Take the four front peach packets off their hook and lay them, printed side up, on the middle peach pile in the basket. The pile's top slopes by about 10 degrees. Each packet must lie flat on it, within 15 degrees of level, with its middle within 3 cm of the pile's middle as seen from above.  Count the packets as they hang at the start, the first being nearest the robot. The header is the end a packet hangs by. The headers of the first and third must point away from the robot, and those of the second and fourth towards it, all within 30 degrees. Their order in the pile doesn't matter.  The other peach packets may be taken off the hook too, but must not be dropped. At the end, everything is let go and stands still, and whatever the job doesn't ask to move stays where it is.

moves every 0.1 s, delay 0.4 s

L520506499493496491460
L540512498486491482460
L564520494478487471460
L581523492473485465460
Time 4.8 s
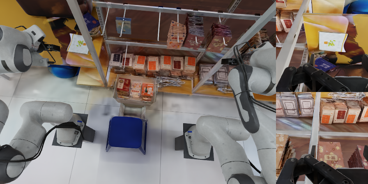C569 R625688369503587549400500505088e600649220 L376694391507588547400503509088e376647241

L589524490470484462460
L591524488469483461466
L590522487469483461474
L588521486469483461483
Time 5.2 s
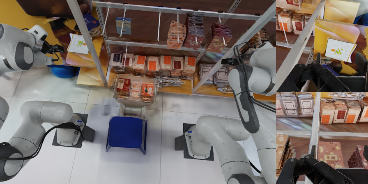C569 R625688369503587549400500505088e600649220 L386698389519591537402521499063e374645244

L587521486469483461492
L586521488470482462500
L585521493471481463500
L584522497472480464500
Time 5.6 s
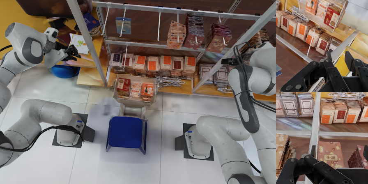C569 R625688369503587549400500505088e600649220 L412706384550585517419553473027e369637254

L584524502472480465500
L584528505473481466500
L586533510473482468500
L589538514473482469500e564476609
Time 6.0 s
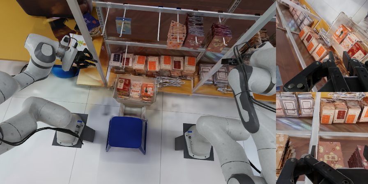C569 R625688369503587549400500505088e600649220 L435711379575565505447566446023e363632264

L599533522473484469500e590486613
L607528532474486468500
L613521544477490470500
L617517551480494472500
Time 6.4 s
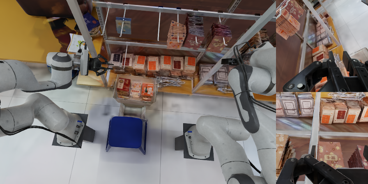C569 R625688369503587549400500505088e600649220 L464717376595530508489555417023e364625288

L615513556482499476500
L613509558482503478500
L602507556483505482500
L592504554484505484500
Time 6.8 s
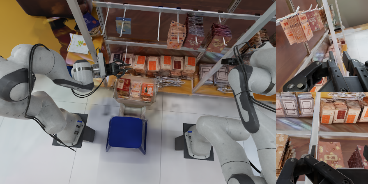C569 R625688369503587549400500505088e600649220 L492720381598499518518528406023e388623313

L572505549487504489500
L556505544490502493500e529536532
L536505531494501497500e516524523
L520503522496500499500
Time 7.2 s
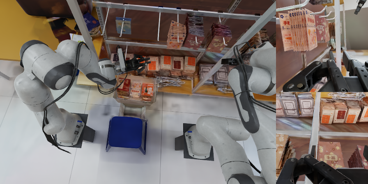C569 R625688369503587549400500505088e600649220 L522721394596481519520506402023e414633330

L510501514
L506500508
L505500505
L505500504
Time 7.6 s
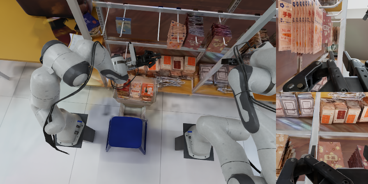C569 R625688369503587549400500505088e600649220 L538722404596476518517496402023e424643337

L505500503
L503500503
L502501502
hold
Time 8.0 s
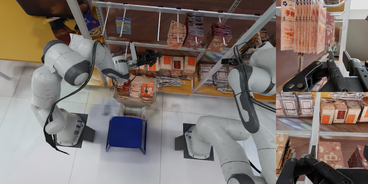C569 R625688369503587549400500505088e600649220 L539722406595476518518495402023e425644339

hold
hold
hold
hold
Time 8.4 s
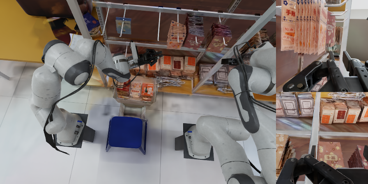C569 R625688369503587549400500505088e600649220 L540722406595477519518494402023e425644339

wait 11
L504495507501501499500
L508491515
L511490521502503499500
L512493526501503499500
L512498527501504500500
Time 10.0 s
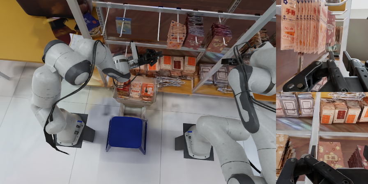C569 R625688369503587549400500505088e600649220 L540723407596477518517494402023e425645340

L511502527501504501500
L511505520500504501500
L511506513
L511506507
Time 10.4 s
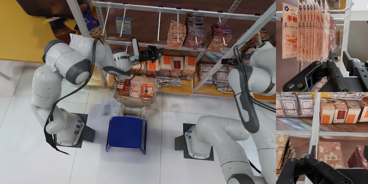C569 R625688369503587549400500505088e600649220 L542718411596475515515496401023e425646341

L511505504
L511504502
L512503501
L513503500
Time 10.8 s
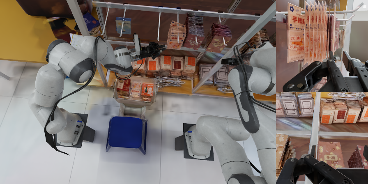C569 R625688369503587549400500505088e600649220 L545717416596475512512497401023e426649343

L513503501
L513503501
L514503501
L514503501
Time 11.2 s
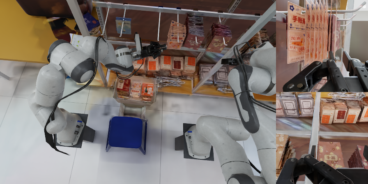C569 R625688369503587549400500505088e600649220 L546717417596475512511497401023e427650344

L514503501e504506503
L512504501e503506503
L510505502
L507505503
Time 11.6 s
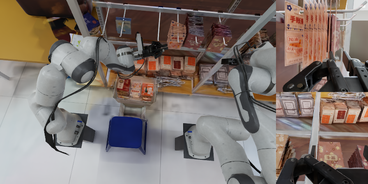C569 R625688369503587549400500505088e600649220 L549716416596475511511497401023e428650344

L504505504
L503505504
L503504504
L503504504
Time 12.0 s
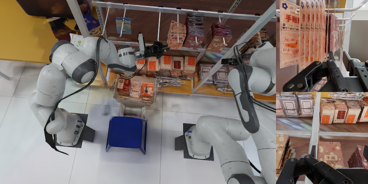C569 R625688369503587549400500505088e600649220 L552716415596475511510496401023e428651344

L502504503
L502503502
L501501502
hold
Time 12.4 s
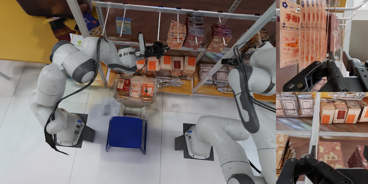C569 R625688369503587549400500505088e600649220 L552717416596476511510496401023e429651344

hold
hold
hold
hold
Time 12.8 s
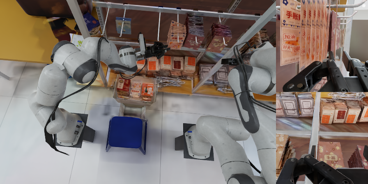C569 R625688369503587549400500505088e600649220 L553718416596476511510496401023e429652345

L499500500500499501478
L499500500500500501478
L499499499500500500480
L499498499500500500490
L499498499
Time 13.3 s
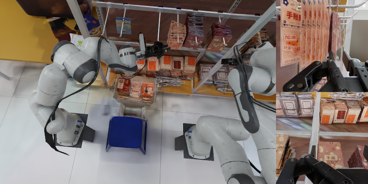C569 R625688369503587549400500505088e600649220 L553718417596476511511496401021e429652345

L499498499
L499498499
L499498499
L499498499
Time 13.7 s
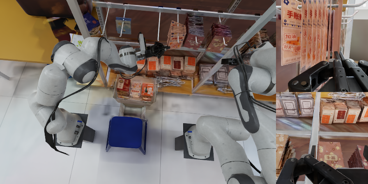C569 R625688369503587549400500505088e600649220 L553718417596476511511496401003e429652345

hold
hold
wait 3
L499501499
hold
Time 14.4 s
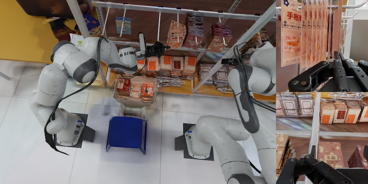C569 R625688369503587549400500505088e600649220 L553717417596476511511496401003e429652345

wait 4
L498499488497501500497
L496499477494502501497
L495497467491503501497
L496495461489504500497
L496493461488504500497
L496492462487503500497
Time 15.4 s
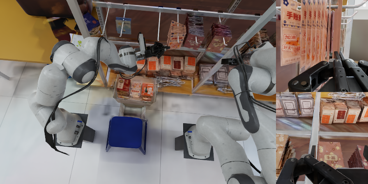C569 R625688369503587549400500505088e600649220 L552718416596476512511496401003e429652345

L496488465486503500497
L496485467485503500497
L496481469485503500497
L496479471486502501497
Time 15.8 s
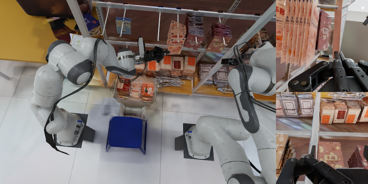C569 R625688369503587549400500505088e600649220 L551717405597478510507486401003e426647341

L496478469488502501497
L495476467491502500497
L488486459492501502497
L480496453492499504497
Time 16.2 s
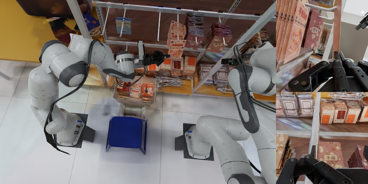C569 R625688369503587549400500505088e600649220 L550713396597480510504472404003e423641336

L463524461487497511497
L448545472482496517497
L437561484478495520497
L432567493475494521497
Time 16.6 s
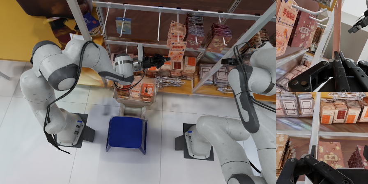C569 R625688369503587549400500505088e600649220 L549708388598481510503465406003e419636330

L434571498472493520497
L437574500469493520497
L443577500465492519497
L448580501463491518497
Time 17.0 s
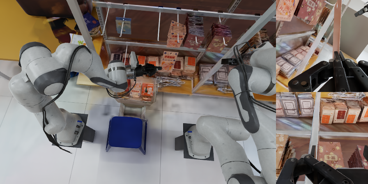C569 R625688369503587549400500505088e600649220 L537721378599500515513453413003e412630323

L454581503460490516497e511515531
L459585505459489515497e517522540
L462588506457488515497
L465591507457487515497
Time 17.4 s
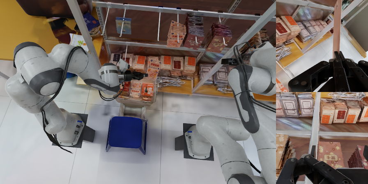C569 R625688369503587549400500505088e600649220 L516745378594529520535435433003e409628323

L475590509462489513497
L483590512468490511497
L496582516479494506497
L504575519488497503497
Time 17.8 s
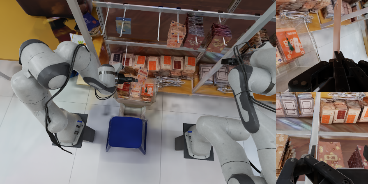C569 R625688369503587549400500505088e600649220 L497771377582555513557422473003e412633331

L509554516494499500497
L511535513497500499497
L511518510
L510508508
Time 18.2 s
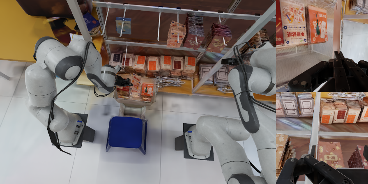C569 R625688369503587549400500505088e600649220 L489793379574567504567426501003e418642343

L509504507
L508504506
L507504504
L504505502
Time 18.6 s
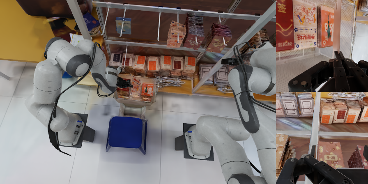C569 R625688369503587549400500505088e600649220 L489803381573569503568427505003e422651350

L502504501
L500503501
hold
hold
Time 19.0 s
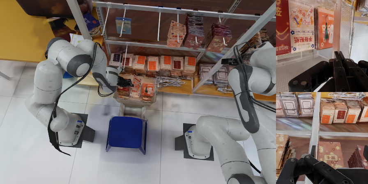C569 R625688369503587549400500505088e600649220 L491803383574567503567426504003e422651350

L500497499
L500497499
L500497499
L500497499
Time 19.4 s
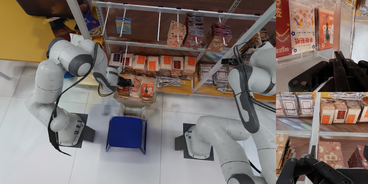C569 R625688369503587549400500505088e600649220 L491805383574567502567426503003e423653352

L500497499
L500497499
L500497499
L500497499
L500498499
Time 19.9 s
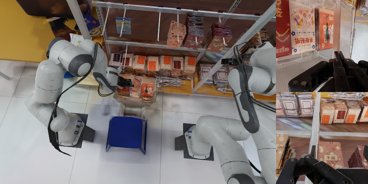C569 R625688369503587549400500505088e600649220 L491805383574567502567426504003e422653352

L500498498
L499499498
L499500497
L499500497
L499500498
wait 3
L501512499500499500497
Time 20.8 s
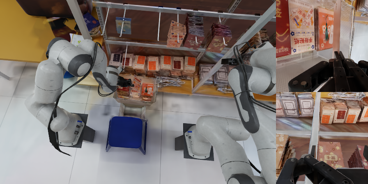C569 R625688369503587549400500505088e600649220 L491804383574567502567426504003e422653352

L502525500500498500497
L503536500501497500497
L504546502502496500497
L505547505503496500497
L504545508503497501497
L504539511503498501497
L503533512503498500497
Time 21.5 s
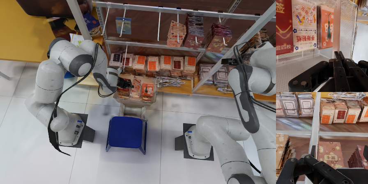C569 R625688369503587549400500505088e600649220 L491806382574567501567426505003e423654352

L503525512504498500497
L502519511504498500497
L501514510504499500537
L501511509503499500537
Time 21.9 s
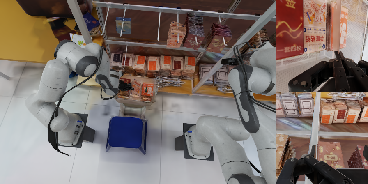C569 R625688369503587549400500505088e600649220 L491816380574567502567426507003e427661356

L501510509503499500535
L501511508503499500526
L501510507503499500518
L500509504502499500509
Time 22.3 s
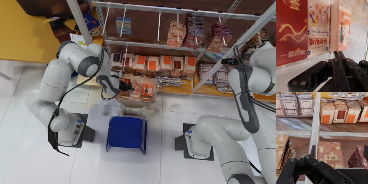C569 R625688369503587549400500505088e600649220 L492819381574567503567426507010e428664357

L500506502
L500502501
hold
L500497500
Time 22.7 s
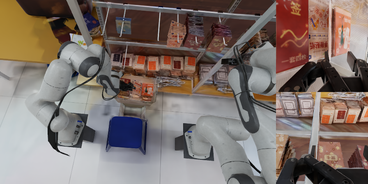C569 R625688369503587549400500505088e600649220 L492820382574567505567426506040e428665357

L500497500
L500497499
L500497499
L500497499
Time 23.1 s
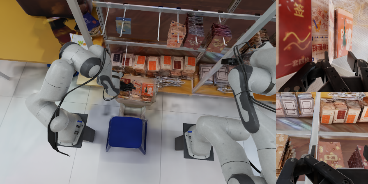C569 R625688369503587549400500505088e600649220 L492822383574567506567426506040e429667358

L500497499
L500497499
L500497499
L500497499
L499498499
L499499499
L498499498
L498499498
L499500498
L499500499
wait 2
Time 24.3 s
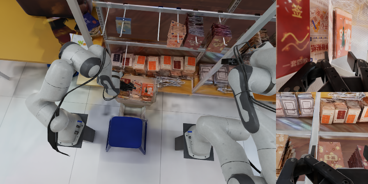C569 R625688369503587549400500505088e600649220 L492822383574567506567426506040e429667358

hold
R484515502503506496460 L495493500
R468531504506513492460 L490487499
R450532513512520488460 L487469496
R442527519517524485460 L484453495
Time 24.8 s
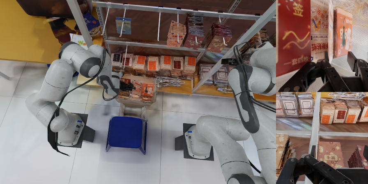C569 R625688369503587549400500505088e599649220 L492822383574567506567426506040e429666357

R436517524522526485460 L479440489501501500500
R433509527524526485467 L475432483502502501500
R427507529525525486477 L458438474509510500500
R422506531525524487486 L443446468516517499500
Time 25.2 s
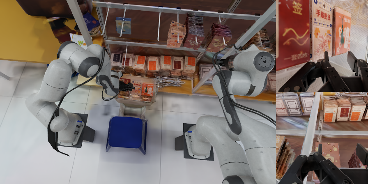C569 R615694372515584553402507516061e594651219 L490818382574567506567426506040e427663356

R416509532524523488500 L432457470523523496500
R412512533523523489500 L427464474528526493500
R413518532521524489500 L427467482534530491500
R415521531520525488500 L428467488538533489500
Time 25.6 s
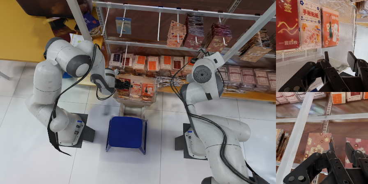C569 R592699379542565563411517542025e577657221 L484802378574567507567426499040e420649349

R418524530519526488500 L451474493528525492500
R420526530519526487500 L473481497517515494500
R422526530519526487500 L493489497508508497500
R423527531520525487500 L504493496504506498500
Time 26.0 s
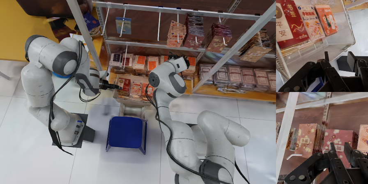C569 R566704388563543565424516563023e554668230 L462793372579561505558428461040e409639344

R438524535519528486500 L505496496502505499500
R453523538518531486500e468555634 L504497497501505499500
R483516542514530489500e482535630 L503498498501504499500
R505509545511527492500e495518622 L502499500
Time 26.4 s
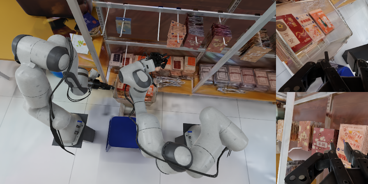C569 R544712396581523554443511581023e534685249 L452788372583556505548434442040e402636344

R519499547507520495500
R526494544505515498500 L500501502
R515493527503509500500 L500501502
R503495511502505500500e506492528 L499501502
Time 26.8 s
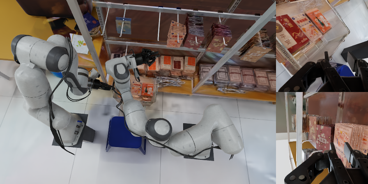C569 R534718404594506534465505594023e525700275 L453787371583555503545435439040e402636344

R493496499e503492512 L499501502
R490498494 L499501501
R492499493 L499501501
R496498495 L499502501
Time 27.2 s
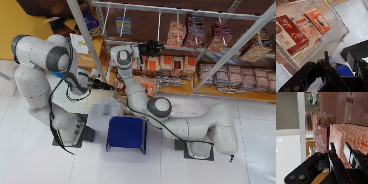C569 R544719420599500517483501599023e527703301 L453787371584555502544435438040e402636344

R499498497 L499502501
L499502501
L499502501
R502501502
